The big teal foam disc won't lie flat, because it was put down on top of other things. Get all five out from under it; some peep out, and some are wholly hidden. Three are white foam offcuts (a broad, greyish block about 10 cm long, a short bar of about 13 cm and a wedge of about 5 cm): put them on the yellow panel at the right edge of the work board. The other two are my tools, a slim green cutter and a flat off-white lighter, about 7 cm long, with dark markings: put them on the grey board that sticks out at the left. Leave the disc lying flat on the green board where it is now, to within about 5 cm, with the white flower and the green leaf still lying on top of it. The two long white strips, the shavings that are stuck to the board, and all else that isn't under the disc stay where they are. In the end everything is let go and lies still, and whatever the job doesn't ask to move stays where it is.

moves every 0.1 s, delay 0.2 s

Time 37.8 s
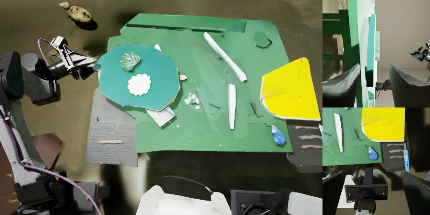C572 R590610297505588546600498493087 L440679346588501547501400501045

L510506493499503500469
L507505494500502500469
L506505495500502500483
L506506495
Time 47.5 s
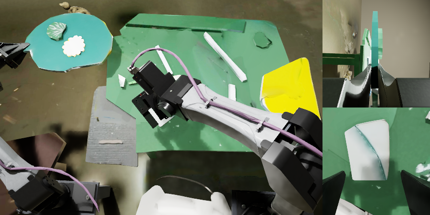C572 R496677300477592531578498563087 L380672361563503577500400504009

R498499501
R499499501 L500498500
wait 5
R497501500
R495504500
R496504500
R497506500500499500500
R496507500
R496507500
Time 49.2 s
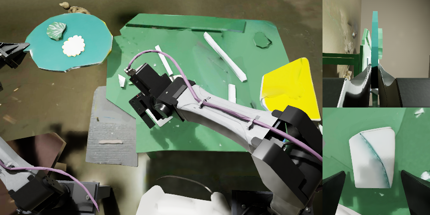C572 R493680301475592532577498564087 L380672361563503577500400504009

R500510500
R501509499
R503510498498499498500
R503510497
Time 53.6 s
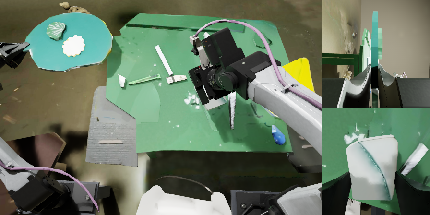C572 R535666311486592536592498540064 L379671361563503577500400504009

R547498502501507501500
R546498502501507501500
R545498501502507501500
R545498501502507501500
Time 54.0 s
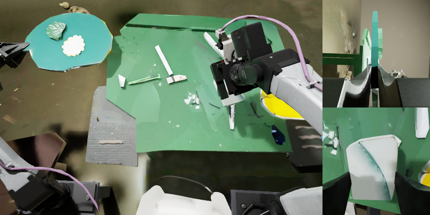C572 R550666314489592537595499532064 L380671361563503577500400504009

R546499500501507501500
R545499501501507501500
R545499501501507500500
R545499501501507500500
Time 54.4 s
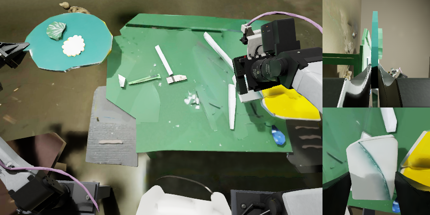C572 R564666316492592539597499523064 L380671361563503577500400504009

R544500502501507501500
R544503504501507501500
R543507506501508501500
R541509508501508501500
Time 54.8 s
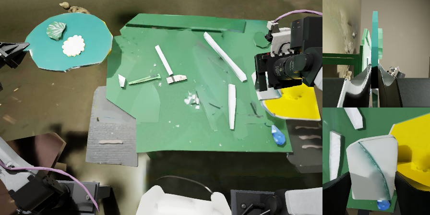C572 R579666317496592539599499513064 L380671361563503577500400504009

R535517507501506501500
R529526506502504501500
R522530502
R513534493
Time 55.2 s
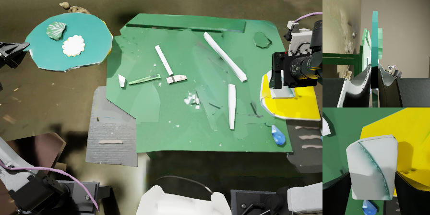C572 R590671322499591542600498506064 L380671361563503577500400504009

R506536487496500502500
R503530487496500502500
R502523487496501501500
R503515488497501501500
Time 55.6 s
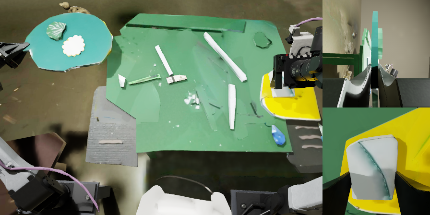C572 R593680323499591542600498506064 L380671361563503577500400504009

R503510489498502501500
R503510488497502501522
R503511488497502501522
R503510487497502501514
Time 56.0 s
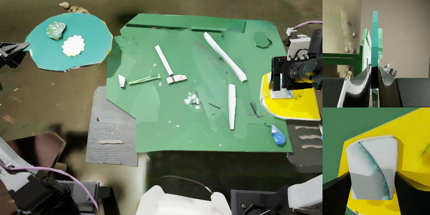C572 R593681323499590543600498506071 L380671361563503577500400504009

R502511487497502501500
R502511487497501501500
R502511487496501501500
R502494485496502501500
R503477484497502501500
R499456486
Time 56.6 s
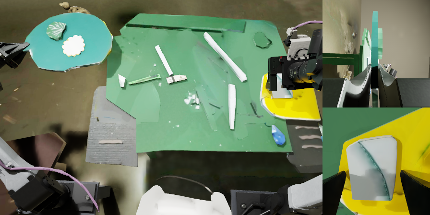C572 R593681323499590543600498506085 L380671361563503577500400504009

R497436497503502500500
R486439511508500499500
R475454515509499499500
R465472510505498500500
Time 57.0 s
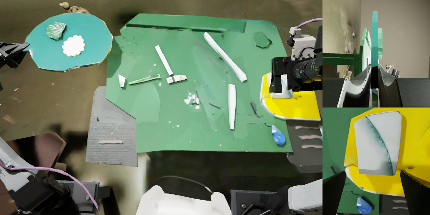C572 R591668318498593537600500507085 L380671361563503577500400504009

R463484506502499500495
R464487509503500500495
R463490510503501499494
R463494510502501499494
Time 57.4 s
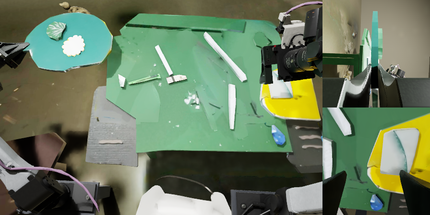C572 R578663322494592539599500515081 L380671361563503577500400504009

R463498511501501499494
R464501511500501500495
R464501511500501500494
R464499511501501500494
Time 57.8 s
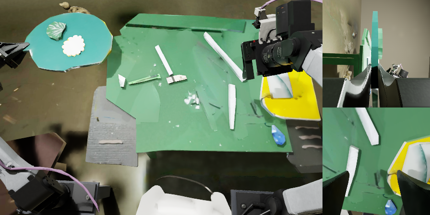C572 R563662326492591540598500520073 L380671361563503577500400504009

R464499510501501500500
R464499510501501499494
R464500511500501499495
R464501511500501499500
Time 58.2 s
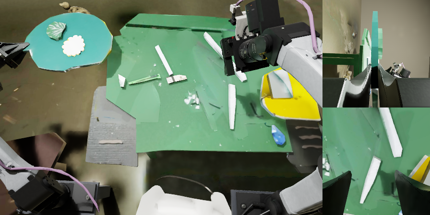C572 R549663329490591540597500525066 L380671361563503577500400504009

R464501511501501499494
R463500511501501499495
R464500511501501500500
R464500511501501500494
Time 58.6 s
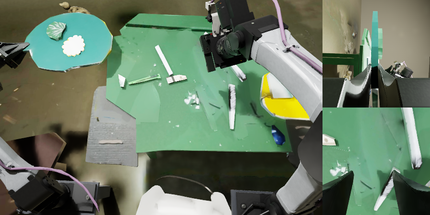C572 R535663333489591539596499529058 L380671361563503577500400504009

R464500511501501499495
R463500512501500499500
R463502512501500499494
R464504513501500500495
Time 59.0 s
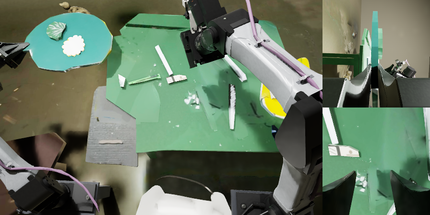C572 R520664337487591539594499533053 L380671361563503577500400504009

R465504513
R467509514501500499494
R471511514501500499495
R477513512
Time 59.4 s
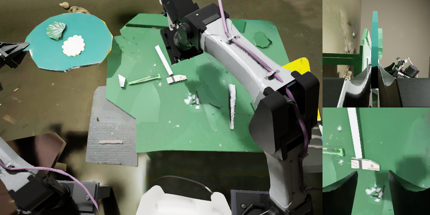C572 R507665341485591539593500537046 L380671361563503577500400504009

R483511510501501499500
R490506508
R494506507501501500500
R497507507
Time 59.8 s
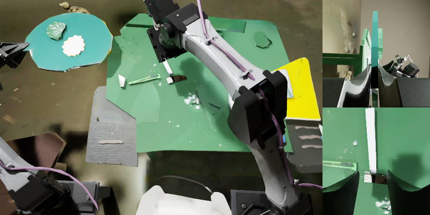C572 R499670344484591539592499540043 L380671361563503577500400504009

R498509507
R498510505
R498509504
R499506503
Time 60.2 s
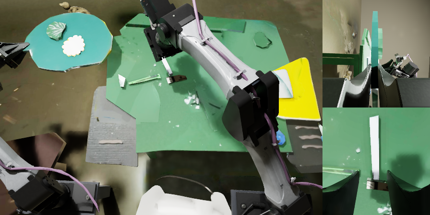C572 R497672346483590539592500540043 L380671361563503577500400504009

R499506503500501499500
R500507502
R501507502
R501505502
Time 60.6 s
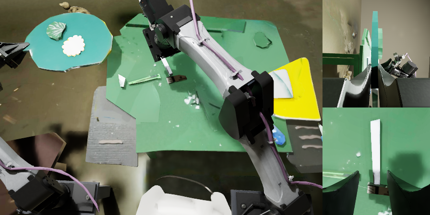C572 R496674347483591539592500540043 L380671361563503577500400504009

R501504502
R501502502
R502502501
R502501501
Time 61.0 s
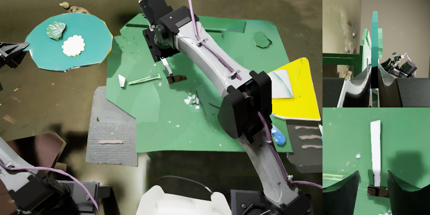C572 R496675347484591539592499540043 L380671361563503577500400504009

R502502500
R502502500
R502502500
R502502500
R502502501
R502502500
R502502500
R502502500
R502502500
R502502501
R502502500
R502502500
R502502501
R502502500
R502502500
R502502500
R502502500
R502502500
R502502500
R502502501
R502505501
R502507502500500499500
R502509502
R503512502
R504515502
R504517502498499498500
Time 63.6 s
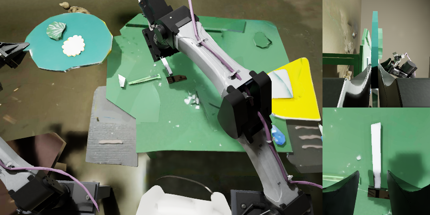C572 R496675348483590540592500540043 L379671361563503577500400504009

R505514500498499498500
R504514501
R504512502
R503514503
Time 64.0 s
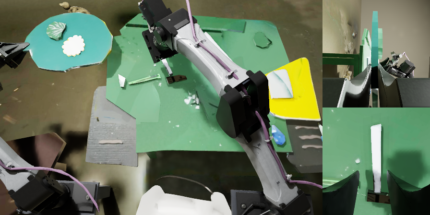C572 R495678348483590539591499541043 L379671361563503577500400504009

R504514502
R504515502
R504514503
R503514503
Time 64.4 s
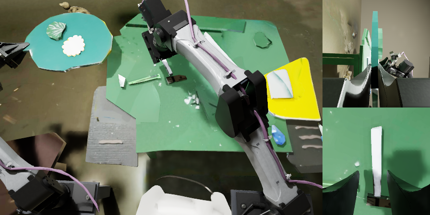C572 R495680349483591539591499541043 L379671361563503577500400504009

R503511503
R505511502
R505511501498500499500
R506511499497500498500
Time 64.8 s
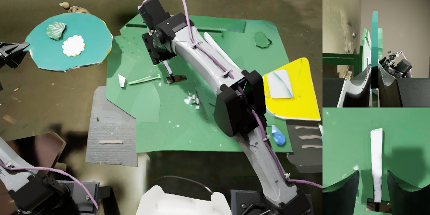C572 R495682350483590539591499541043 L379671361563503577500400504009

R507514497496501498500
R506512500
R505508501
R500500500500500500500
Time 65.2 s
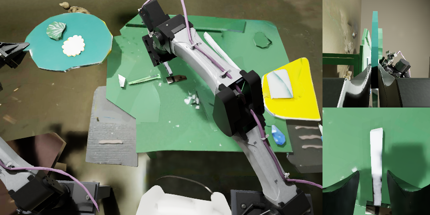C572 R495685349484591538591499541043 L379671361563503577500400504009

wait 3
R501500501500500500462
R501500501500500500462
R500500500500500500481
R501500500500500500493
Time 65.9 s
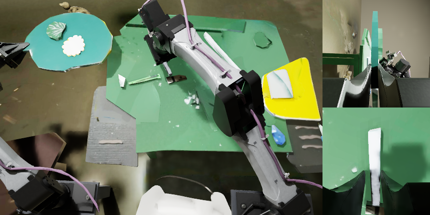C572 R495685349484591538591499541013 L379671361563503577500400504009

R501500501500500500493
R501500500500500500493
hold
R501501500
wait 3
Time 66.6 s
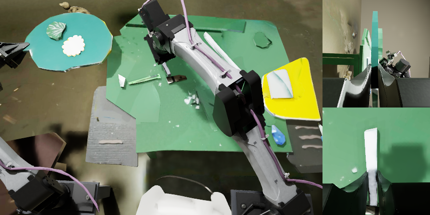C572 R495685349484591538591499541013 L379671361563503577500400504009

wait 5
R505485494499500500507
R508469489
R515455485
R519440486
R526439490504502503500
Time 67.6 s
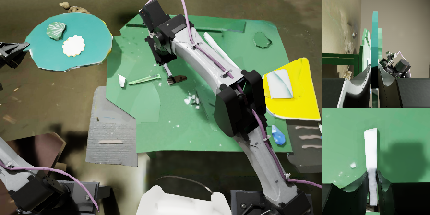C572 R498683345487593534591498541013 L379671361563503577500400504009

R531446493505503504500
R538457496504505503500
R545472498503505502500
R546480498503505502500
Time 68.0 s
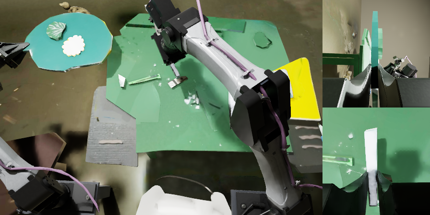C572 R506670340487592536592498539013 L379671361563503577500400504009

R546483497502505502500
R545483498502505502500
R545482499503505503500
R544483499504504503500
